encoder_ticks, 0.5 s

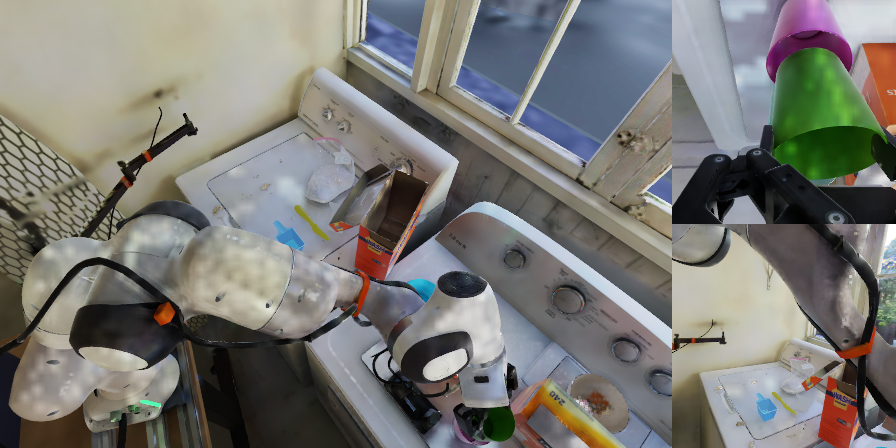R joints -20 32 -9 -93 -33 142 74, 656 -415 164, 13 -53 -84, 97 23 0, 73. Camera 350 -367 923, 24 53 -81, 91 -41 0
1819,2410,1948,992,1671,3668,2886,73

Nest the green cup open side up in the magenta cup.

1830,2454,1930,975,1652,3722,2926,33
